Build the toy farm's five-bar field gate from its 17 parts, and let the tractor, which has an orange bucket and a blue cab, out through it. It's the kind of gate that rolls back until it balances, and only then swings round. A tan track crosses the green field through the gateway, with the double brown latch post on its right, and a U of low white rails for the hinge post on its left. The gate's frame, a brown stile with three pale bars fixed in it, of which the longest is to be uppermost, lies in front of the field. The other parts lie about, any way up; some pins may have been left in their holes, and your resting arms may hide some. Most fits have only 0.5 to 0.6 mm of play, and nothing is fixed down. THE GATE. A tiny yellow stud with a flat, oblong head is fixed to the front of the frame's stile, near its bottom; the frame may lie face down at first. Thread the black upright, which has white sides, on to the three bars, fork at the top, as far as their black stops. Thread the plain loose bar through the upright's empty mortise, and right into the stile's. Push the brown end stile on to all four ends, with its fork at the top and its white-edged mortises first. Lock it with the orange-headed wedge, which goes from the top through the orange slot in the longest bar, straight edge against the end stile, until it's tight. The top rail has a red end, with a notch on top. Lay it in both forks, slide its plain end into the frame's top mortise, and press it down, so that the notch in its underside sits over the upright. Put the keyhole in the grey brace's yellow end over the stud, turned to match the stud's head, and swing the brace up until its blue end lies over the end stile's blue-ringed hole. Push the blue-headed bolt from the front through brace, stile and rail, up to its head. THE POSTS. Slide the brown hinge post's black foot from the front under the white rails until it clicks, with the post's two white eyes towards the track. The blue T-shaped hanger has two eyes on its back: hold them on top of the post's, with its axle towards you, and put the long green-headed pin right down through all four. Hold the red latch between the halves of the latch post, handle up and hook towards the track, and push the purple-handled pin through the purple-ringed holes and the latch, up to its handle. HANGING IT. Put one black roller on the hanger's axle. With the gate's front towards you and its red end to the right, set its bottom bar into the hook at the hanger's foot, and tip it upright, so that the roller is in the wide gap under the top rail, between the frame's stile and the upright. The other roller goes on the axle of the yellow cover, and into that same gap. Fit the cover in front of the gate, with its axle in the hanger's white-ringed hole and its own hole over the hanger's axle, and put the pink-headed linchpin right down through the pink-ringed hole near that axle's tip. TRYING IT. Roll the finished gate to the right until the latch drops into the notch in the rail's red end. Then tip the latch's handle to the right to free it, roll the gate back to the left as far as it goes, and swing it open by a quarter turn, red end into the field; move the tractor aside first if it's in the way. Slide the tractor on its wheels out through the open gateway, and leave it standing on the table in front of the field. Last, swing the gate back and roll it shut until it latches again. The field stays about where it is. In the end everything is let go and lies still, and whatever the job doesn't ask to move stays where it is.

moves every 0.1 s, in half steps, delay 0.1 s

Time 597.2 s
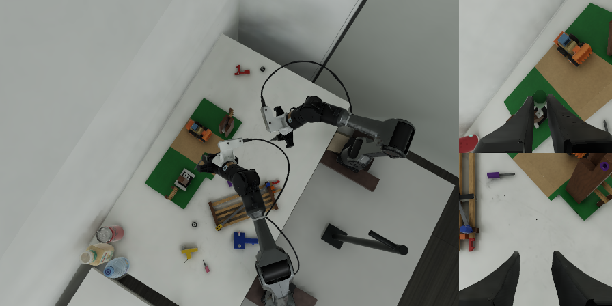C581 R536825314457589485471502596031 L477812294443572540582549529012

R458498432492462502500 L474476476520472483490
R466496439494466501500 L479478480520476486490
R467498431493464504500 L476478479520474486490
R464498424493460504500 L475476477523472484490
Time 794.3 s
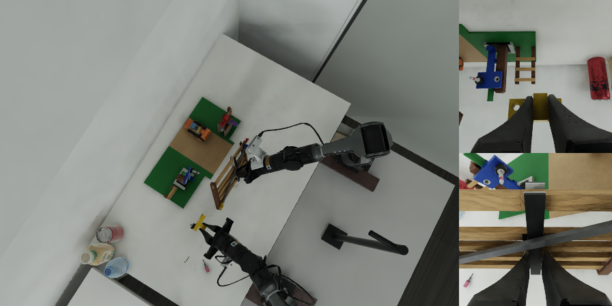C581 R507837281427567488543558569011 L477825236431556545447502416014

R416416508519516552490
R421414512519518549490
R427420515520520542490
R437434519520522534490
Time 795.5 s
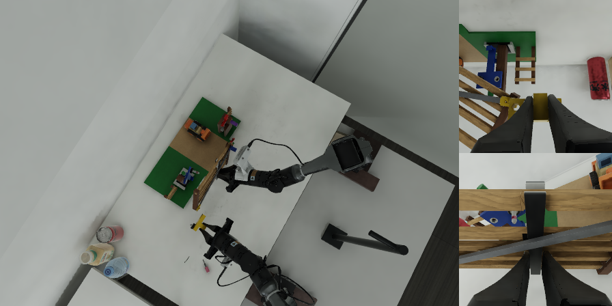C581 R490840281416551519546548575011 L477825236431556545447502416014

R472474519538510517490
R472466516537506520490
R471462515538502522490
R471458515539500523490
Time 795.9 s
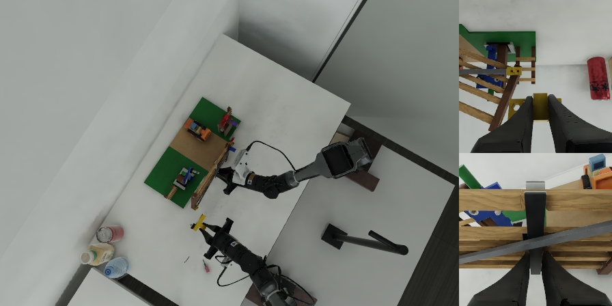C581 R488847283418549529549535580011 L477825236431556545447502416014

R469456511539498523490
R470450508538498524490
R471450506538498524490
R474448506533496525490
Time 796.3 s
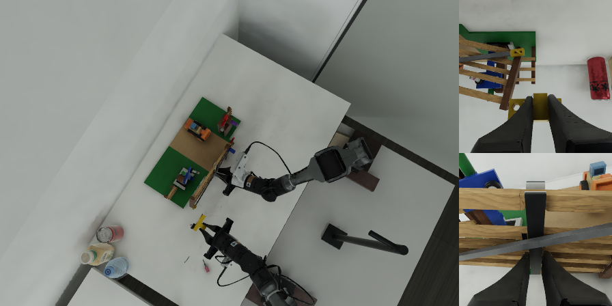C581 R487851284417544535548523585011 L477825236431556545447502416014

R475446505530496524490
R474446504526496524490
R474446504526496524490
R474448504524496525490
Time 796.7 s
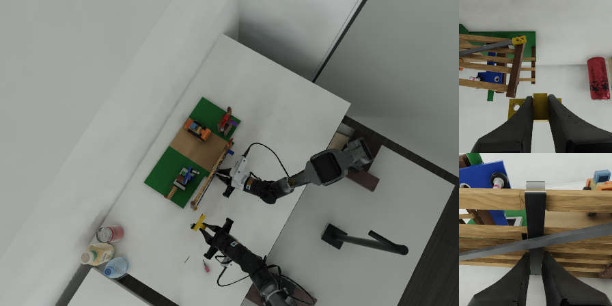C581 R487852283416540536545515588011 L477825236431556545447502416014

R475448501524496525490
R475448501524496525490
R476448498523494524490
R474448499521494525490
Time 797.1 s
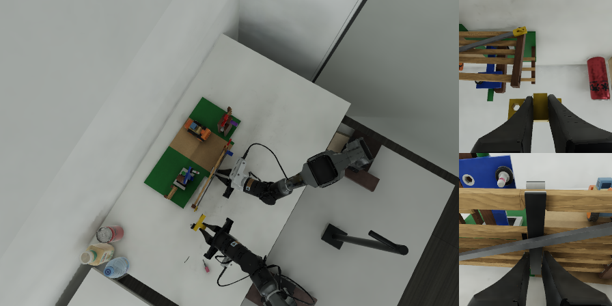C581 R486854284414535538542507590011 L477825236431556545447502416014

R473448497520494526490
R469448499520494526490
R467448503520494526490
R464448505514496524490
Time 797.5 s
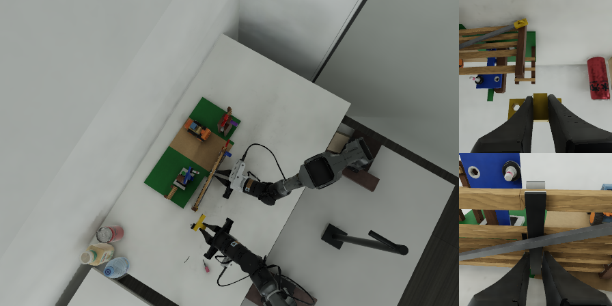C581 R485856283413531537539500592011 L477825236431556545447502416014

R463446508511496523490
R464446510508498521490
R465448511508498518490
R465450511507498517490
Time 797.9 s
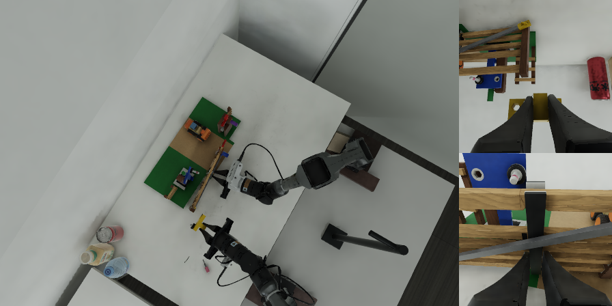C581 R482855284412529537538499592011 L477825236431556545447502416014

R467452510507498517490
R473452509507498517490
R478454506507498517490
R481454507507498517490
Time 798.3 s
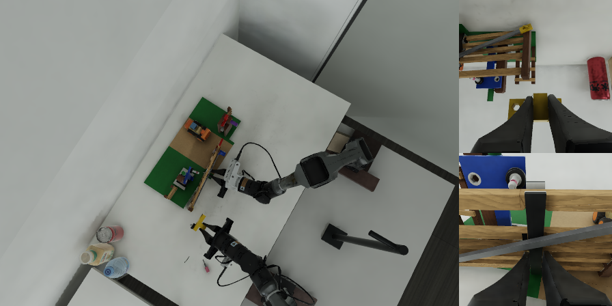C581 R480855284411528537538500592011 L477825236431556545447502416014

R482454506507498517490
R482454506507498517490
R482454506507498517490
R484456505507498517490
R489458504505500516490
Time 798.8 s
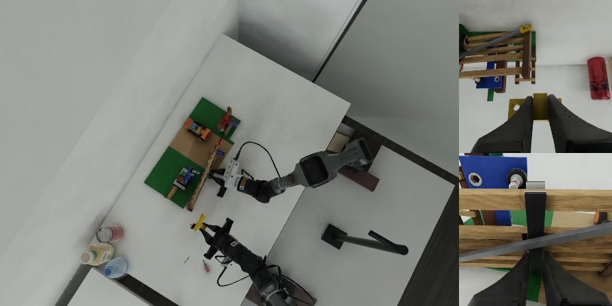C581 R479855285411527536537498593011 L477825236431556545447502416014

R492460502504502514490
R494468501502502511490
R497476499500502507490
R499484498
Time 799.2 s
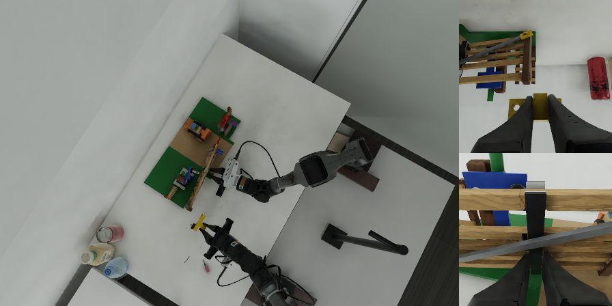C581 R478852285410522537537498593011 L477825236431556545447502416014

R499488498
R501494497
hold
hold
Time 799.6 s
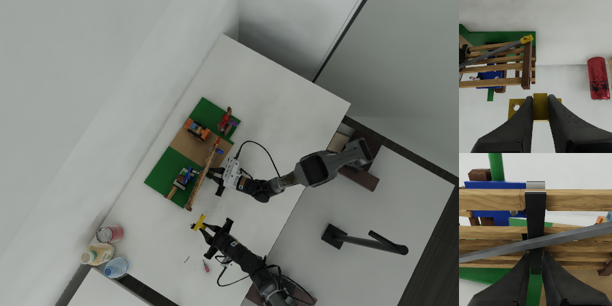C581 R477850285409521537537499593011 L477825236431556545447502416014

hold
hold
hold
hold
hold
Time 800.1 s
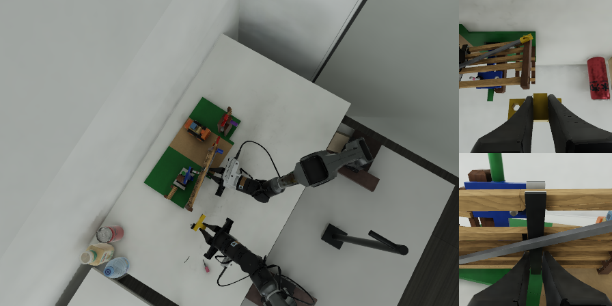C581 R477850285409521537538499593011 L477825236431556545447502416014

hold
R497500502
R493500504497500502490
R490500503
R488500503
R487502505498498501490
R486506508
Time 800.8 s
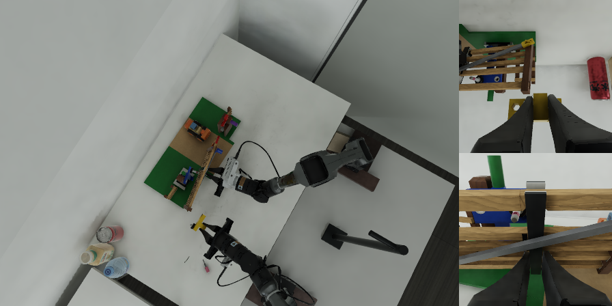C581 R476849285409520537538502592011 L477825236431556545447502416014

R486512508497498499490
R485514506
R490516503
R494516501
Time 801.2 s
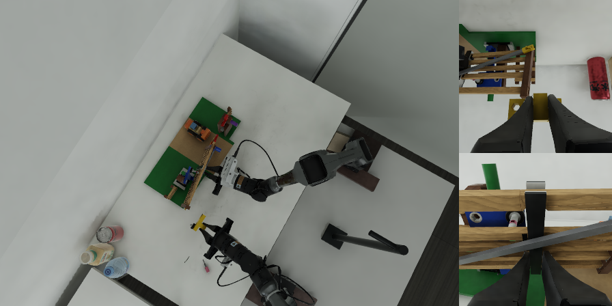C581 R474848286409519537539504592011 L477825236431556545447502416014

R496516500
R496516500
R496516500
R496512500
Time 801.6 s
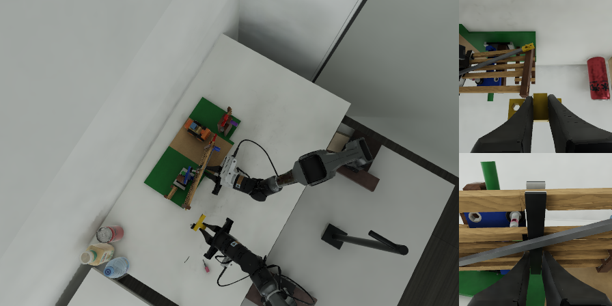C581 R474849286409519537538504592011 L477825236431556545447502416014

R497506499
hold
hold
hold
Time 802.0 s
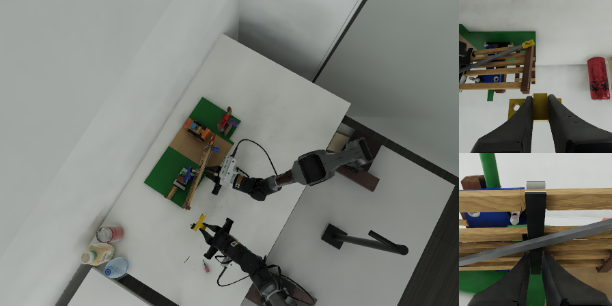C581 R474850286409520536537503593011 L477825236431556545447502416014

R502498499503502501490
R503496501504504502490
R503496501504506502490
R503496501503508505490
R503496501502508503490
R503496501502508503490
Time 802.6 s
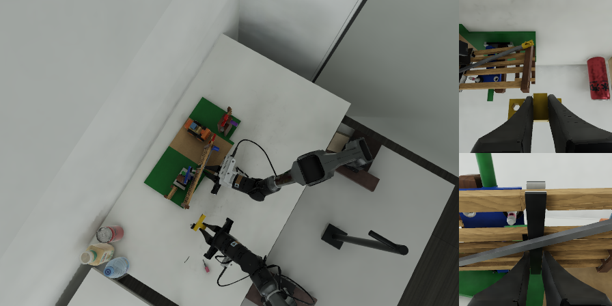C581 R473850287410520538539502592011 L477825236431556545447502416014

R503494498502506503490
R503494498
R503496498
hold
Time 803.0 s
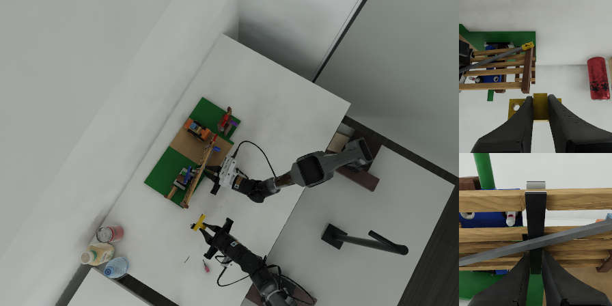C581 R474850287410518541542502591011 L477825236431556545447502416014

hold
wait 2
R494504501498498497490
R489506502
R489508502499498494490
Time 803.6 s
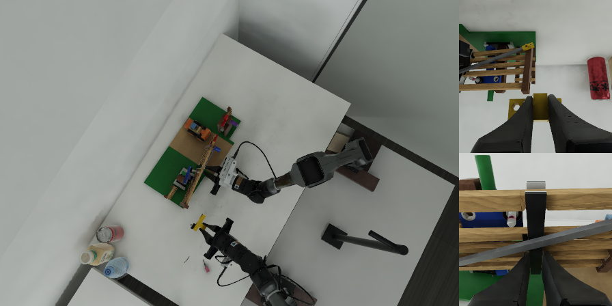C581 R473849287411517541542502591011 L477825236431556545447502416014

R487510501499498494490
R486510504497498495490
R488508507496498493490
R491508508495500491490
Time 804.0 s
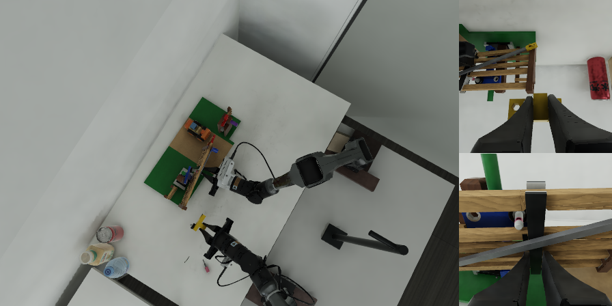C581 R472850286410518540541502591011 L477825236431556545447502416014

R493508509496500489490
R494506506494500490490
R497506506495498487490
R497502506495498487490
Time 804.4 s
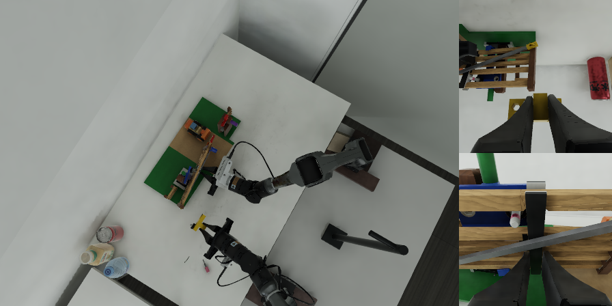C581 R471852287411523540542501591011 L477825236431556545447502416014

R496496505495498487490
R496496505495498487490
R496498505496498489490
R496498505496498493490
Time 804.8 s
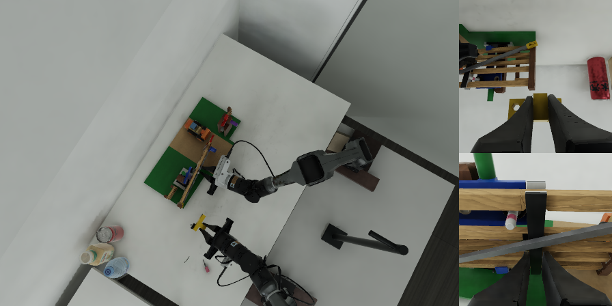C581 R471852287413529540542500591011 L477825236431556545447502416014

R498498504497498495490
R498498504
R497498502
hold
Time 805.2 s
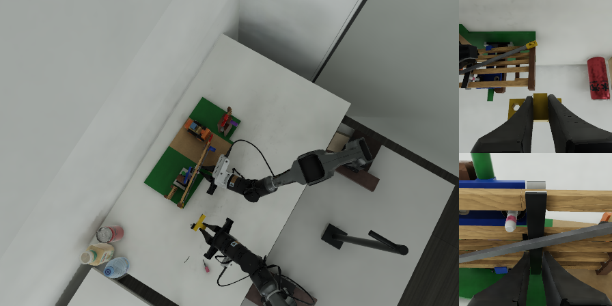C581 R471852287413531540541499591011 L477825236431556545447502416014

hold
hold
hold
hold
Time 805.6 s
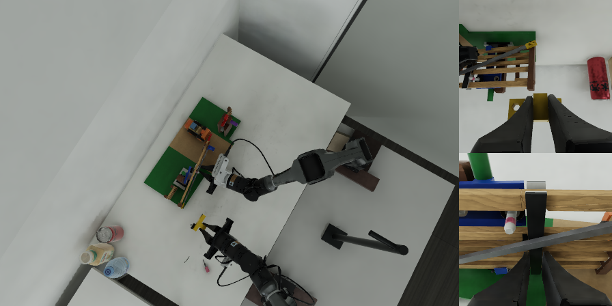C581 R471852287414532539541500591011 L477825236431556545447502416014

hold
R501496502
R503496505
R503496505
R503500505
R504504502
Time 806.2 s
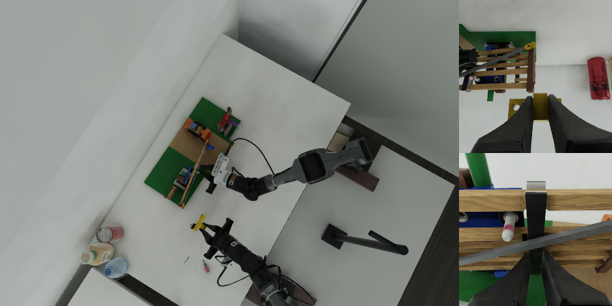C581 R470850288413532539541500591011 L477825236431556545447502416014

R503506501
R503506501
R503506501
R504506502
R503504501
hold
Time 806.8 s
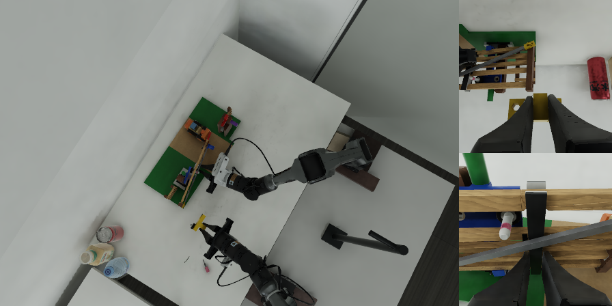C581 R471851288414532539541500591011 L477825236431556545447502416014

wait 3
R500500500499500498490
R497500499497502495490
R497500499497502490490
R496498500496502489490
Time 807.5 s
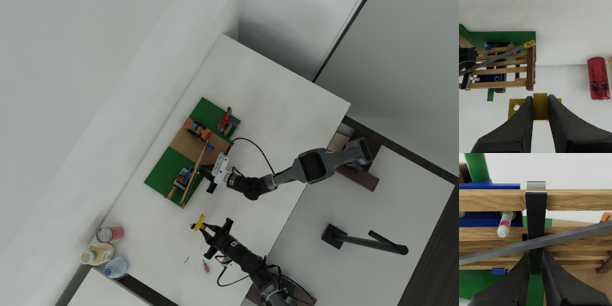C581 R471851288414533539541499591011 L477825236431556545447502416014

R496494500496500489490
R494494501494500490490
R493494500494500490490
R492494498494500490490
